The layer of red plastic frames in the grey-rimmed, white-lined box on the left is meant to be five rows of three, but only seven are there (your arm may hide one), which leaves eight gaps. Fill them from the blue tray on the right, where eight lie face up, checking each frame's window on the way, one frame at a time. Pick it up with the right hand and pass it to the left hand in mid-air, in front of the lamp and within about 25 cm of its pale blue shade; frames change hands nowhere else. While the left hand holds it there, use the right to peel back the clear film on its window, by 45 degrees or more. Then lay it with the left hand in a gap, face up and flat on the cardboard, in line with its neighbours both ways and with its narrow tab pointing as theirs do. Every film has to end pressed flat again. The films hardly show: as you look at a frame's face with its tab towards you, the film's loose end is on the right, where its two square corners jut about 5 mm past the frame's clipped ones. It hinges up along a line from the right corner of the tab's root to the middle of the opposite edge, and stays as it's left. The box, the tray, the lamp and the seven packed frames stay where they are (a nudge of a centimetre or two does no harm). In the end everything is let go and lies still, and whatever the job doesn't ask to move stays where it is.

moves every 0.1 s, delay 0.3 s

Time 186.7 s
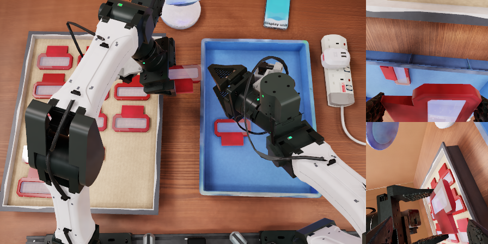C572 R515674336439539569525592470064 L493687339539591490502510599070

R504510502 L509504494495501496490
R504509502 L509504493495501497490
R504510503 L508504494495500497490
R503508502 L508504494495500497490
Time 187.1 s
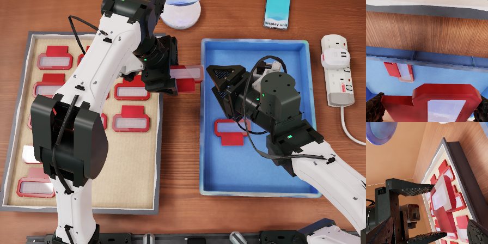C572 R514674336437539567526592471064 L495687339540590486504513599070

R502506500 L508504494495500497490
R501503499 L508504494495500497490
R501503499 L506504495496500497490
R501503499 L504503497497500498490
